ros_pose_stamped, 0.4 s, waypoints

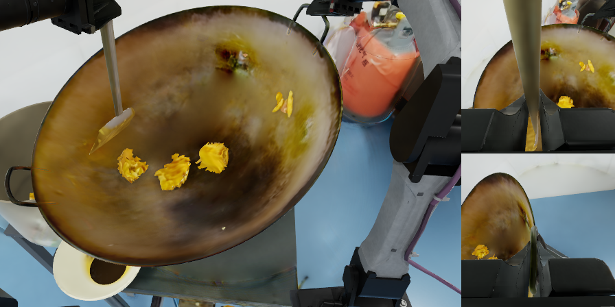R 505 -276 1097, 76 50 -41, 38 -86 -34, 8. L 345 91 1181, 82 -53 -20, -55 -84 -3, 12. Camera -142 -40 1418, 63 -8 -77, -8 -100 4
right_pose: {position: {x: 0.5048, y: -0.2762, z: 1.0971}, orientation: {x: -0.834, y: -0.084, z: -0.483, w: 0.251}}
right_gripper: {position: 0.0078}
left_pose: {position: {x: 0.3454, y: 0.0910, z: 1.1807}, orientation: {x: 0.741, y: -0.231, z: 0.608, w: 0.167}}
left_gripper: {position: 0.0121}

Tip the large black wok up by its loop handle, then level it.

right_pose: {position: {x: 0.5028, y: -0.2678, z: 1.0887}, orientation: {x: -0.837, y: -0.083, z: -0.468, w: 0.271}}
right_gripper: {position: 0.0000}
left_pose: {position: {x: 0.3084, y: 0.0486, z: 1.1571}, orientation: {x: 0.718, y: -0.290, z: 0.567, w: 0.281}}
left_gripper: {position: 0.0000}
